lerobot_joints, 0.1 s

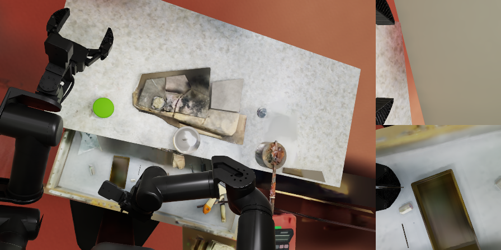R joints -51 -13 119 -102 -101 49 -58, 74 -17 -209, 0 0 -100, 96 -27 0, 1. L joints -1 10 1 -120 6 42 -6, 581 231 102, 95 -13 -29, -15 -99 -4, 105. Camera 297 73 860, 8 -22 -97, 22 -95 23
{"right_j1.pos": -51.1, "right_j2.pos": -13.1, "right_j3.pos": 118.8, "right_j4.pos": -101.7, "right_j5.pos": -100.6, "right_j6.pos": 49.1, "right_j7.pos": -57.9, "right_grip.pos": 1, "left_j1.pos": -1.0, "left_j2.pos": 9.6, "left_j3.pos": 0.9, "left_j4.pos": -119.7, "left_j5.pos": 6.2, "left_j6.pos": 41.8, "left_j7.pos": -6.1, "left_grip.pos": 100}

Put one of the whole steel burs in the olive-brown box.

{"right_j1.pos": -52.1, "right_j2.pos": -13.7, "right_j3.pos": 117.8, "right_j4.pos": -104.4, "right_j5.pos": -103.8, "right_j6.pos": 49.8, "right_j7.pos": -60.8, "right_grip.pos": 0, "left_j1.pos": -1.0, "left_j2.pos": 9.6, "left_j3.pos": 0.9, "left_j4.pos": -119.7, "left_j5.pos": 6.2, "left_j6.pos": 41.8, "left_j7.pos": -6.1, "left_grip.pos": 100}
